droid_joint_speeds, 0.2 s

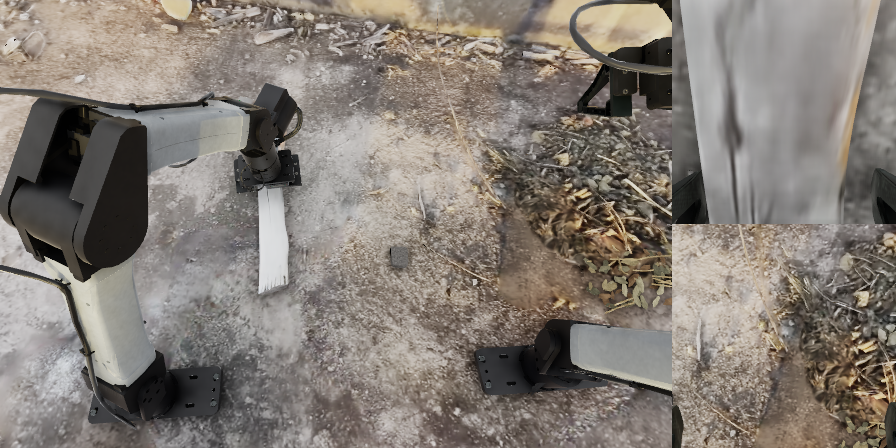R joints -13 76 99 -84 -6 -11, 275 -350 324, 49 1 -87, 0 -100 -1, 98. L joints -27 119 82 -41 -8 -31, 392 137 20, 24 3 -97, 8 -100 -1, 80. Camera -22 23 617, 46 -2 -89, -6 -100 -1

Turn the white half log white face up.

[0.00, 0.00, 0.00, 0.00, 0.00, 0.00, 0.00, 0.00, -0.01, 0.01, -0.02, 0.00, 0.01, 0.61]
